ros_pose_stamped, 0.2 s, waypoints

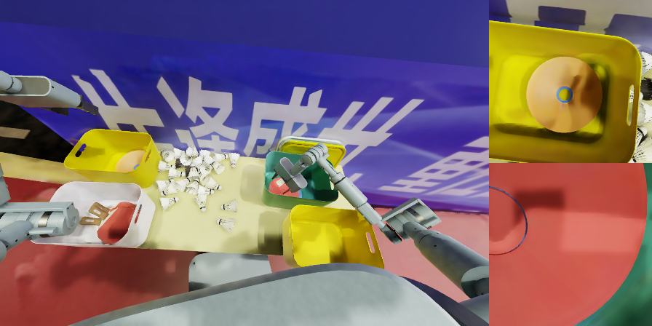R 496 -319 47, 13 7 -99, 90 42 15, 88. L 711 428 434, 51 -6 -86, -12 -99 0, 88. Base. Head -11 58. Camera 170 -13 850, 51 -15 -85, -18 -98 6
right_pose: {position: {x: 0.4964, y: -0.3194, z: 0.0471}, orientation: {x: 0.537, y: 0.840, z: 0.065, w: 0.036}}
right_gripper: {position: 0.0880}
left_pose: {position: {x: 0.7107, y: 0.4285, z: 0.4337}, orientation: {x: 0.963, y: -0.057, z: 0.264, w: 0.013}}
left_gripper: {position: 0.0876}
base: {forward: 0.0000, left: 0.0000, turn_left: 0.000}
head: {pan: -0.193, tilt: 1.011}

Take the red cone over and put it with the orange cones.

right_pose: {position: {x: 0.5012, y: -0.3197, z: 0.0304}, orientation: {x: 0.540, y: 0.840, z: 0.038, w: 0.022}}
base: {forward: -0.0001, left: 0.0001, turn_left: 0.000}
